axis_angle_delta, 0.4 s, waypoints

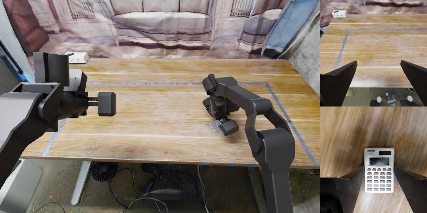R 476 -212 14, 11 -28 -95, -94 -34 -1, 53. L 351 250 264, 74 0 -67, 0 -100 -1, 86. Camera -13 25 630, 69 4 -72, 3 -100 -2

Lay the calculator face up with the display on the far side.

right position: 0.0 0.4 0.6; rotation: 0.05 -0.04 1.00 0.5; gripper: 4.1
left position: 0.0 0.0 0.0; gripper: 8.6
